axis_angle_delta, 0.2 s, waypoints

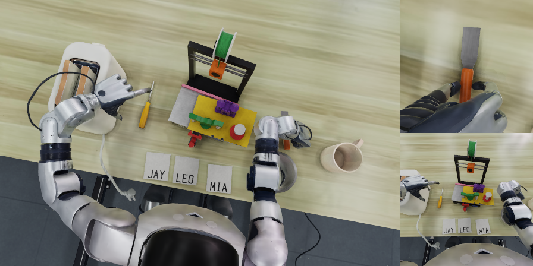R 321 -248 17, 1 23 -97, 20 -95 -22, 16, tips -5 80 132, -3 110 131, -11 81 86, -26 81 86, -39 85 77. L 296 222 144, -1 -24 -97, 79 -60 14, 91, tips -8 43 135, -11 156 125, 12 82 88, 27 82 88, 40 86 80. Camera 132 14 819, 17 1 -98, 19 -98 2

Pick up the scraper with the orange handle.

right position: -0.1 0.0 -0.2; rotation: -0.98 0.18 0.00 0.4; gripper: 3.3; thumb: 0.1 -0.5 0.2; index: 0.1 0.7 0.2
left position: 0.0 0.0 0.0; rotation: -0.28 -0.25 0.93 0.1
